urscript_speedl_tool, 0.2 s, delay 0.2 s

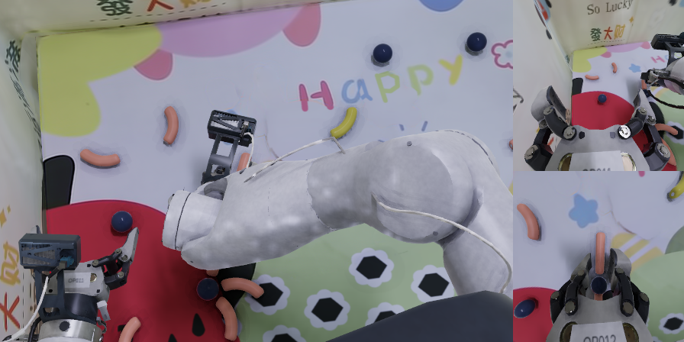R -30 1002 328, 14 81 57, 97 -1 -24, 28. L -232 860 207, -1 26 96, 100 2 0, 126. Camera 1042, 0 95 32, 100 0 0

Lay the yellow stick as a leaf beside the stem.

speedl(in_tool([0.011, 0.000, -0.009, 0.02, -0.02, 0.01]), a=5) # right
rq_move(162) # right
speedl(in_tool([0.000, 0.000, 0.000, 0.00, 0.00, 0.00]), a=5) # left
rq_move(0) # left
